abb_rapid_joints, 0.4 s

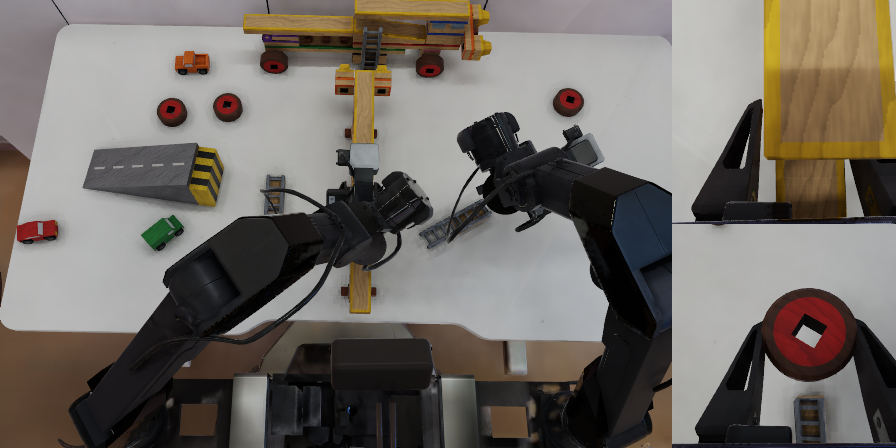R joints 24 115 -63 23 -42 87, 360 -290 126, 44 -55 -71, -88 -44 -20, 51. L joints -55 133 -81 6 36 -44, 357 -9 77, 70 0 -71, -1 -100 0, 47. Camera -1 33 954, 32 0 -95, 0 -100 0
T_ROB_R: MoveAbsJ [24.3,115.0,-63.1,23.5,-42.2,86.8], vmax, fine, tool0;
T_ROB_R: g_MoveTo 51.3;
T_ROB_L: MoveAbsJ [-55.0,133.4,-80.8,5.8,36.4,-44.3], vmax, fine, tool0;
T_ROB_L: g_MoveTo 47.0;

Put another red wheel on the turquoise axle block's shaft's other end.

T_ROB_R: g_MoveTo 9.6;
T_ROB_L: MoveAbsJ [-58.4,121.5,-77.4,16.7,31.9,-42.2], vmax, fine, tool0;
T_ROB_L: g_MoveTo 43.3;
